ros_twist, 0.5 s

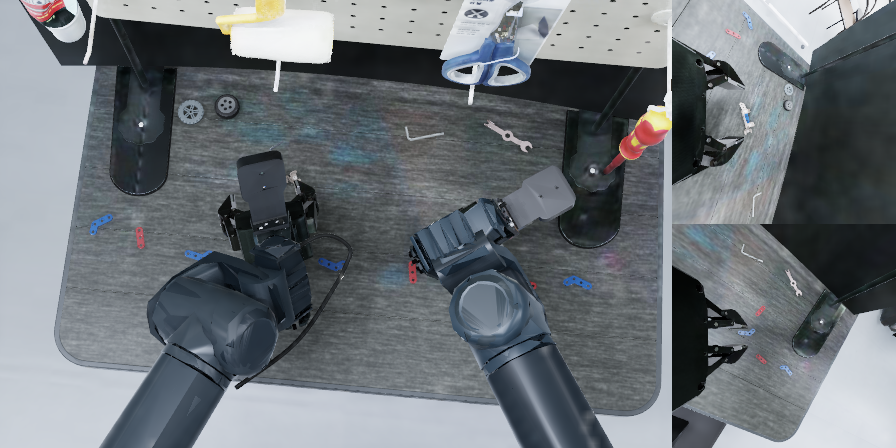R 534 -142 61, 17 -27 -95, -84 -54 0, 27. L 575 129 63, 63 20 -75, 31 -95 0, 75. Camera 258 17 1245, 24 2 -97, 9 -100 0

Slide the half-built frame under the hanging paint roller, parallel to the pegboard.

right_twist: {linear: {x: 0.012, y: -0.005, z: -0.014}, angular: {x: 0.07, y: 0.06, z: -0.01}}
right_gripper: {position: 0.026}
left_twist: {linear: {x: 0.029, y: -0.003, z: 0.001}, angular: {x: 0.00, y: 0.04, z: 0.21}}
left_gripper: {position: 0.075}
